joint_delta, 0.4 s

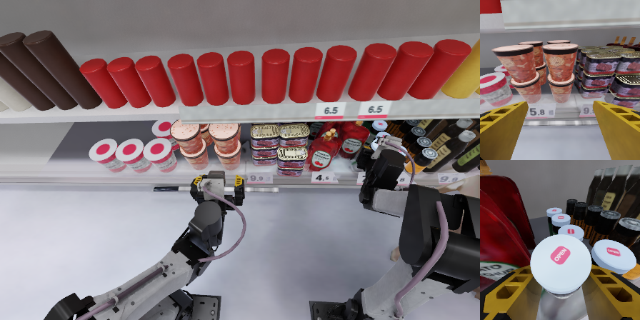R joints -16 109 47 45 6 2, 477 -383 87, 88 -36 -30, -38 -93 0, 44. L joints -31 67 17 39 -31 -5, 330 130 156, 99 0 -15, 0 -100 -1, 93. Camera 26 9 700, 56 10 -82, 5 -100 -8

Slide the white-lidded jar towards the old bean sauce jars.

R498525480501496501494 L500500500500500500501
